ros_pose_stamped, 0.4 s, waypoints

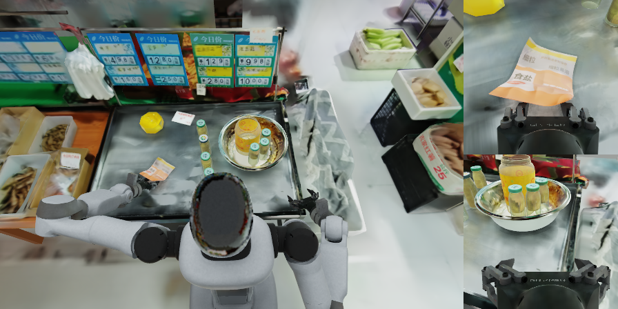R 301 -336 171, 78 23 -59, 29 -96 0, 102. L 464 431 19, 61 -22 -76, -34 -94 0, 57. Camera -177 -28 1324, 52 0 -85, -3 -100 -2
right_pose: {position: {x: 0.3007, y: -0.3356, z: 0.1708}, orientation: {x: -0.881, y: -0.129, z: -0.450, w: 0.067}}
right_gripper: {position: 0.1018}
left_pose: {position: {x: 0.4638, y: 0.4306, z: 0.0189}, orientation: {x: 0.924, y: -0.162, z: 0.340, w: 0.062}}
left_gripper: {position: 0.0566}

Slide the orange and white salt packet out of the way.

left_pose: {position: {x: 0.5350, y: 0.4061, z: 0.0183}, orientation: {x: 0.924, y: -0.165, z: 0.339, w: 0.059}}
left_gripper: {position: 0.0555}
